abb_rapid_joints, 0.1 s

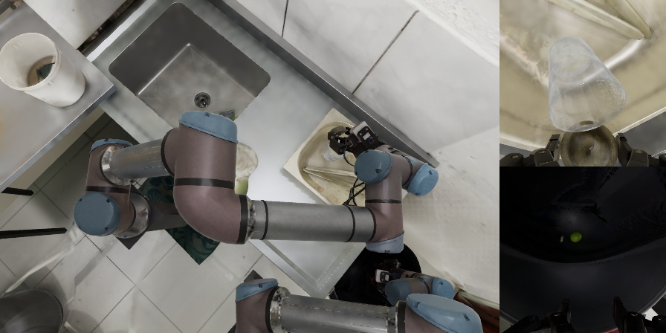R joints 43 -35 107 -145 -88 -138, 438 -549 644, -17 24 -96, -98 -4 17, 49. L joints 39 -41 54 -73 -56 -114, 647 -60 1008, 18 69 -70, -83 49 26, 62. Camera 264 -24 1893, 13 12 -98, 66 -75 0
T_ROB_R: MoveAbsJ [43.3,-34.8,106.7,-145.2,-88.1,-137.8], vmax, fine, tool0;
T_ROB_R: g_MoveTo 49.0;
T_ROB_L: MoveAbsJ [38.8,-41.1,54.3,-72.7,-55.6,-113.9], vmax, fine, tool0;
T_ROB_L: g_MoveTo 62.5;

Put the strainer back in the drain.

T_ROB_R: g_MoveTo 48.9;
T_ROB_L: MoveAbsJ [38.8,-41.4,54.0,-72.3,-55.6,-113.8], vmax, fine, tool0;
T_ROB_L: g_MoveTo 22.1;
